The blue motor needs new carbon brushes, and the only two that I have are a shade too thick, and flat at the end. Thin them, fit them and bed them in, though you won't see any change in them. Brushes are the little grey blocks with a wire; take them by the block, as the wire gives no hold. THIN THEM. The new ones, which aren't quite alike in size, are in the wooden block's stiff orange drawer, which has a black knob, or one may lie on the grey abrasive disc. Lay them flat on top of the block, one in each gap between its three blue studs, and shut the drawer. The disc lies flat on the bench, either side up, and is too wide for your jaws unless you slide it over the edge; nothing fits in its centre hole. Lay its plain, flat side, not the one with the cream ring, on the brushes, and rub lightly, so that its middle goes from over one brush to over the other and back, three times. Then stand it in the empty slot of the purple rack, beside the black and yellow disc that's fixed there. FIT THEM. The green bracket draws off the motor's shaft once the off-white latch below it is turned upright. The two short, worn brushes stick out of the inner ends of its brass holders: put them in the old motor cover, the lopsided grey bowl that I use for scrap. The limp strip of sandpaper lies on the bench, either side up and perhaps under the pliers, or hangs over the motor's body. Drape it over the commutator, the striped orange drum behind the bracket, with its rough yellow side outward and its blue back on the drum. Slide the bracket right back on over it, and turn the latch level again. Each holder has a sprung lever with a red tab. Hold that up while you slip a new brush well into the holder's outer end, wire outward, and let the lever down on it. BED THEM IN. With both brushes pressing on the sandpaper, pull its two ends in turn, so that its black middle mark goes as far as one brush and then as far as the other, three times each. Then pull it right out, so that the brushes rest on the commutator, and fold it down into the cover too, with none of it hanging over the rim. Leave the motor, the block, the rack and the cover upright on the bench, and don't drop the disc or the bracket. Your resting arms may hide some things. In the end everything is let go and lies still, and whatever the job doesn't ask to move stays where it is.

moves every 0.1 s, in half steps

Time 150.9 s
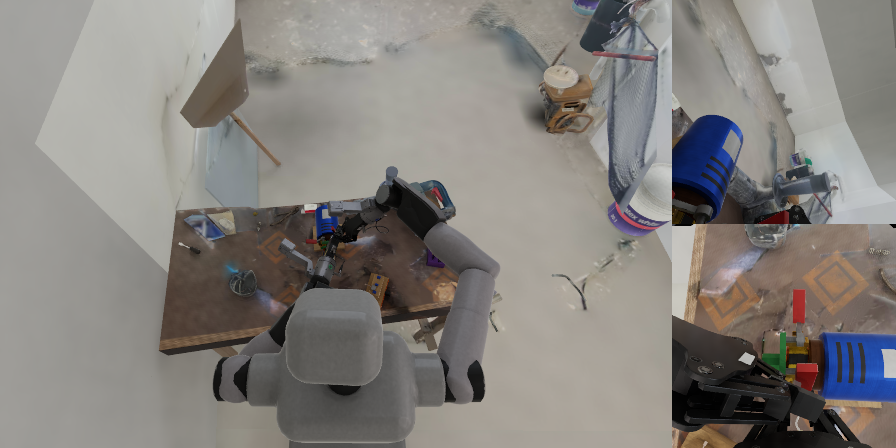C559 R494776402442581492489502599015e580713344 L496759406527519594535407509000e425766288

R494502502500496498500
R490506500
R492510500
R490512498
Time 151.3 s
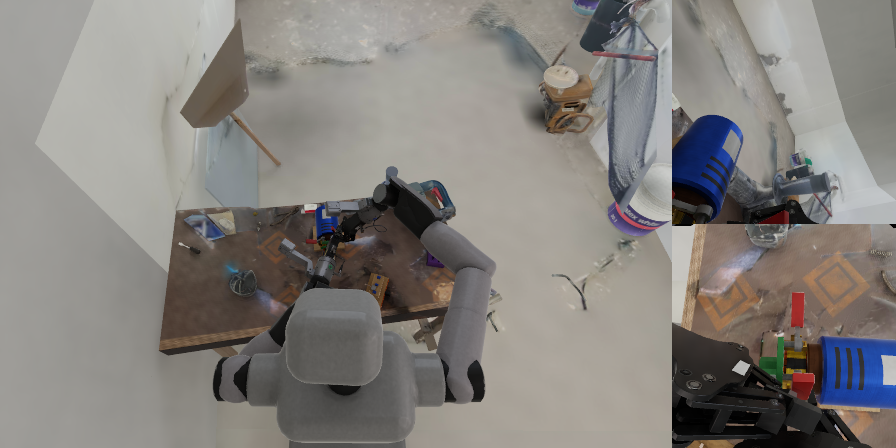C559 R493776403443581491488502599015e578713344 L496759406527519594535407509000e425766288

R490514496e494492504
R488512495e494490504
R492510500
R494506500
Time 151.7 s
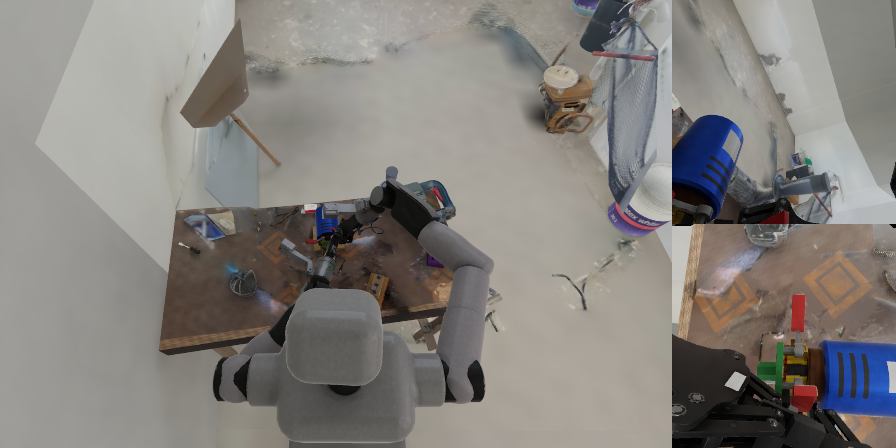C559 R491779402443582491487502599015e577712345 L496759406527519594535407509000e425766288

R496502498
R496502498
R496502498
R496502498
R496502498
R496502498
R496502498
R496502498
R496502498
R496502498
R496502498
R496502498
R498502496
R498502494
R498502494
R498502494
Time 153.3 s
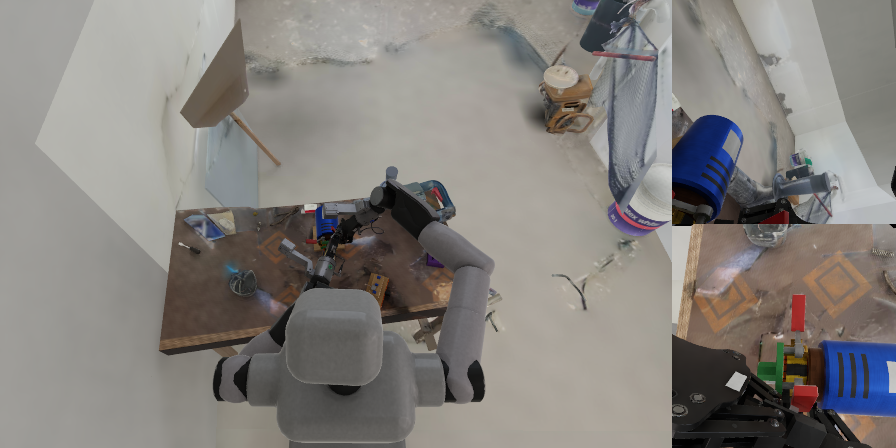C559 R491779402443582492488502599015e577712345 L496759406527519594535407509000e425766288

R498502494
R498502496
R498502496
R498502496
R498502496
R498502496
R498502496
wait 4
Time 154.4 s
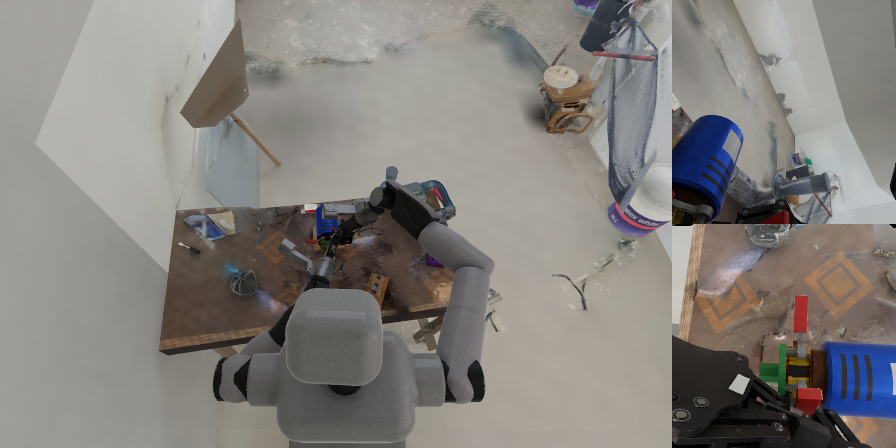C559 R491779402443581491488502599015e577712345 L496759406527519594535407509000e425766288

R500500500500500500514
R500500500500500500508
hold
hold
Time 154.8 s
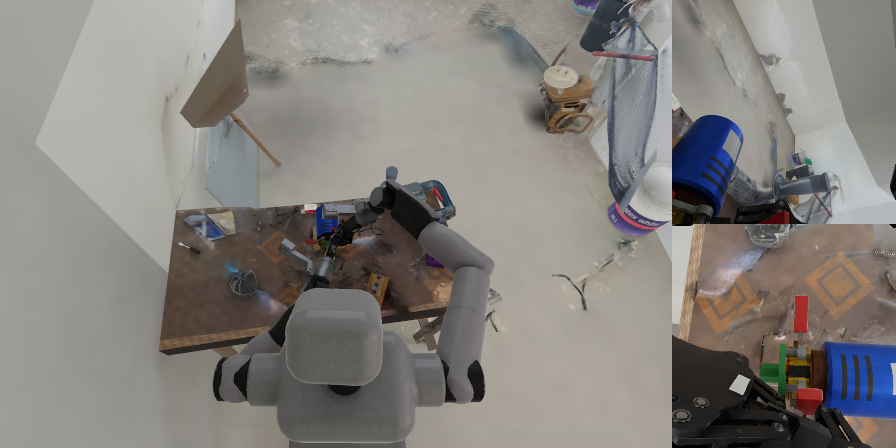C559 R491779402443581491487502599023e577712345 L496759406527519594535407509000e425766288

hold
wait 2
R514484503
R528470505
R540460510
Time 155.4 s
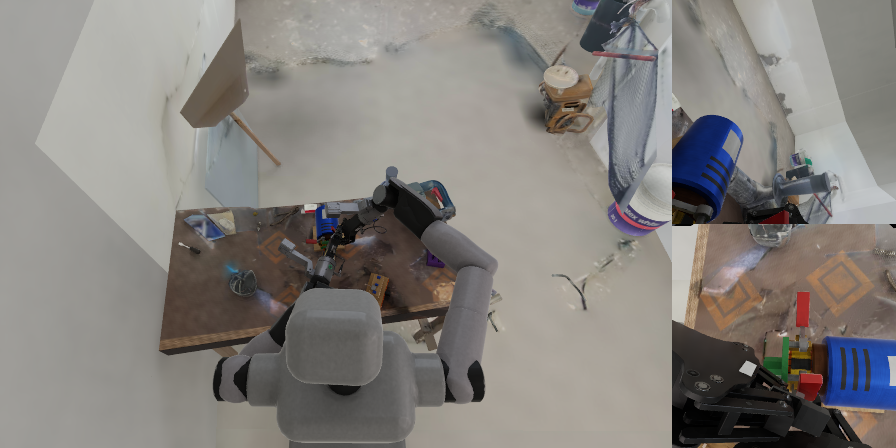C559 R494776402443581490487503599023e580710344 L496759406527519594535407509000e425766288

R541460512
R555472513
R567484513
R575494513e537480486 L514510501502498500500
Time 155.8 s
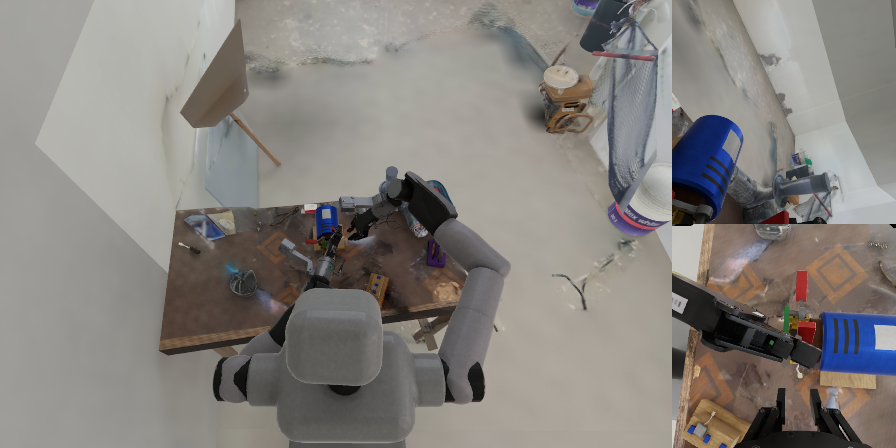C559 R503771403442581490487503599023e585708343 L496759406527519594535407509000e425766288

R577498514e533478485 L528520501502496498500
R552500510 L534532502
R520498507 L530534501
L520534501
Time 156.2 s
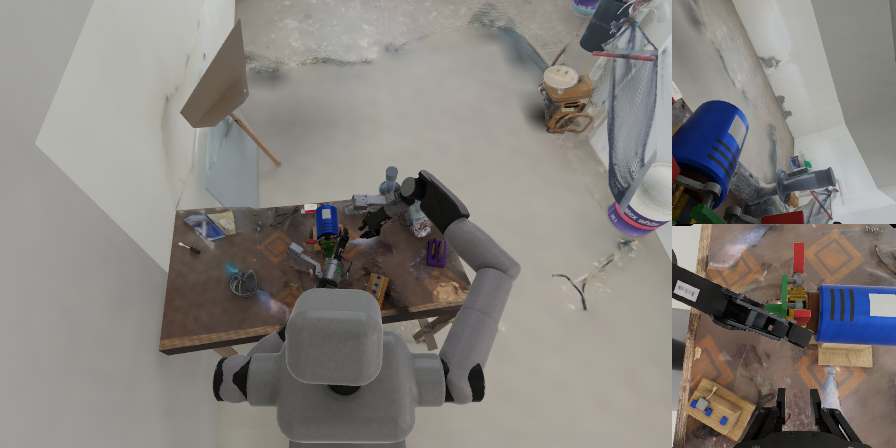C559 R513771405443581491488502599023e589705341 L501765407525518595535407508000e429768288

L516532501
Re500482502 L510530500
Re500480502 L508526500
R506500504 L504524500
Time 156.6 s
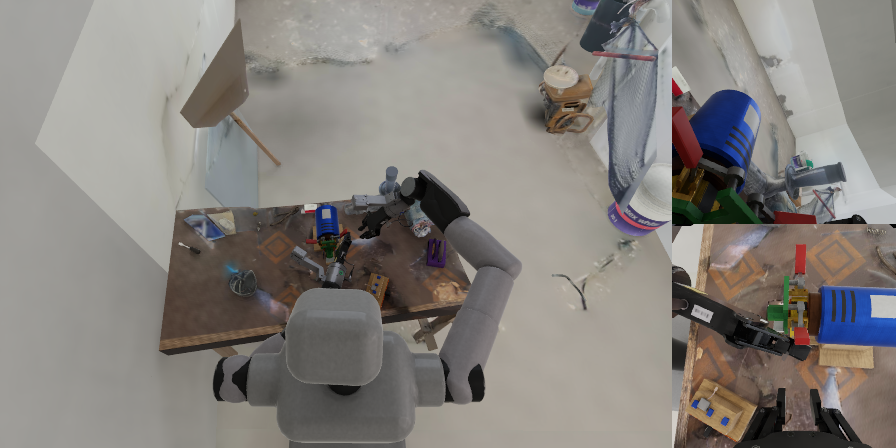C559 R513771404443581490487503599023e589703341 L503771407525518595535407508000e431768287

L504520500
L502520500
L502520500
L500520500
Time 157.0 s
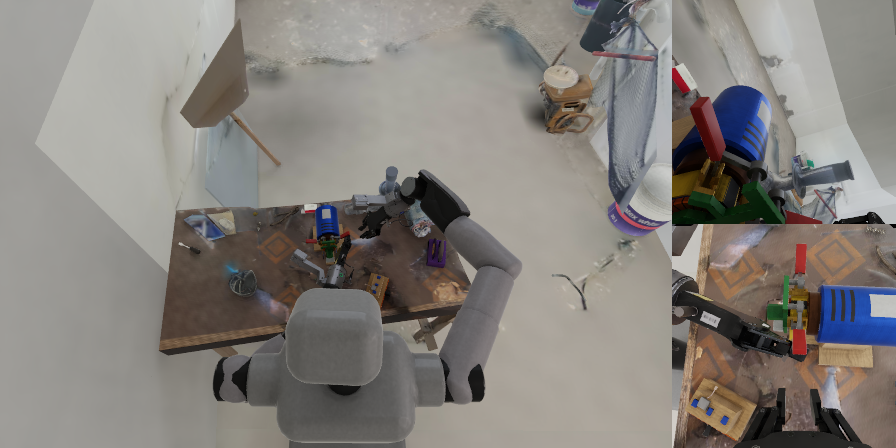C559 R513771405443581491487502599023e589702341 L503775407525518595535407508000e431768287

Re498482502 L502520498
Re498482502 L502512498
R504502502 L502504500
L504498500
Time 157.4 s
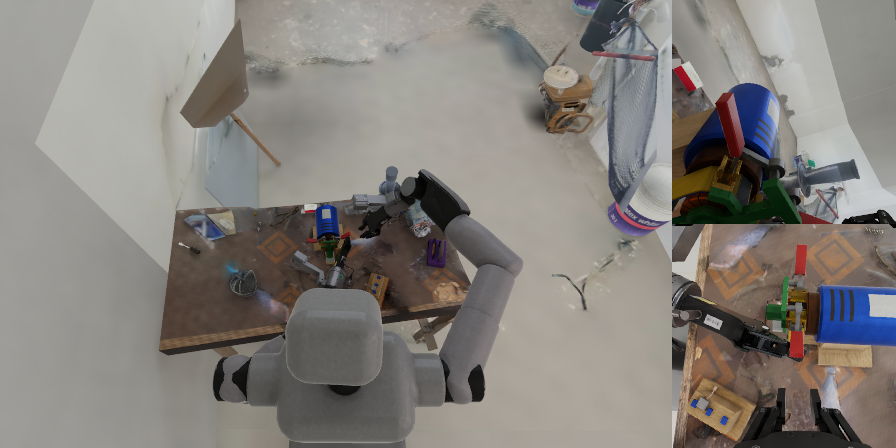C559 R513771405443581491487502599023e588700341 L503778407525518595535407509000e431768286

L504498500
L504496500
L504496500
L504496500
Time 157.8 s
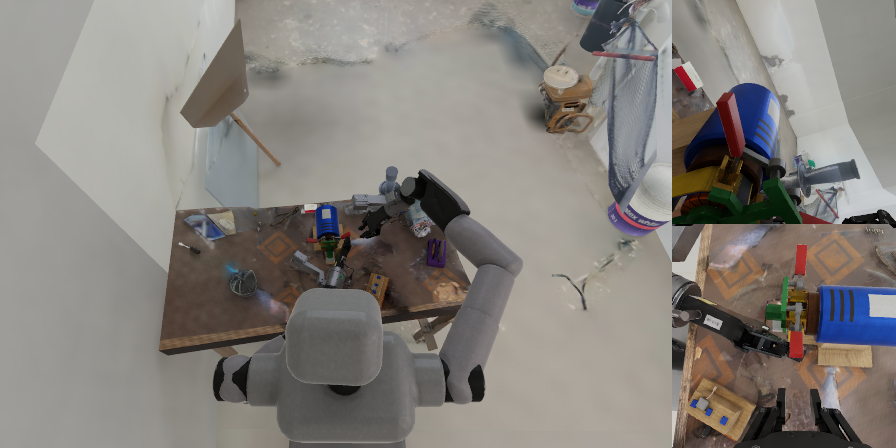C559 R513771405443581491487502599023e588700341 L503778407525518595535407509000e431768286

L504496500
L504496500
hold
hold
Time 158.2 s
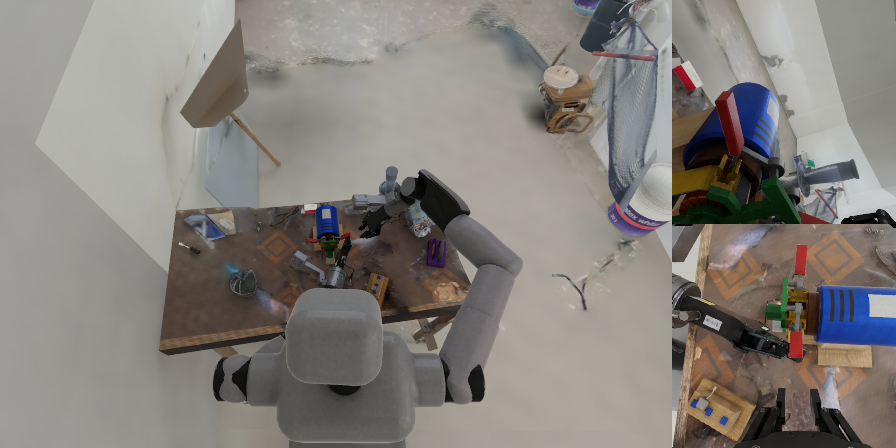C559 R513771405443581491487502599023e588700341 L503778407525518595535407509000e431768286

hold
hold
hold
hold
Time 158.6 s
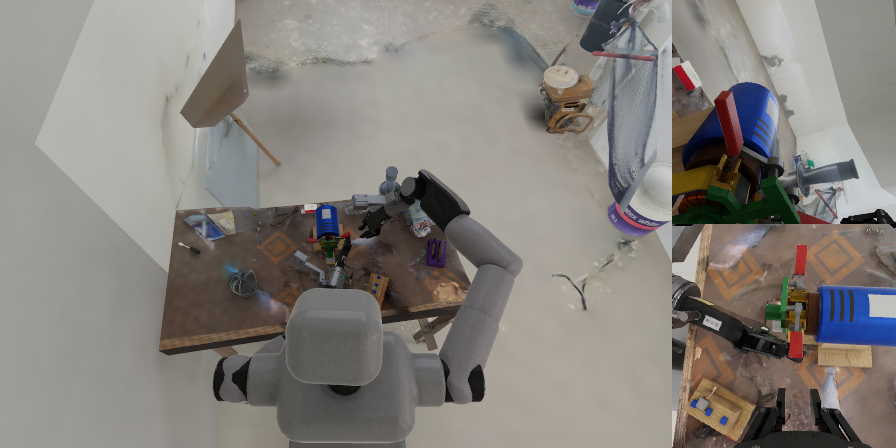C559 R513771405443581491487502599023e588700341 L503777407525518595535407509000e431768286

hold
hold
hold
hold
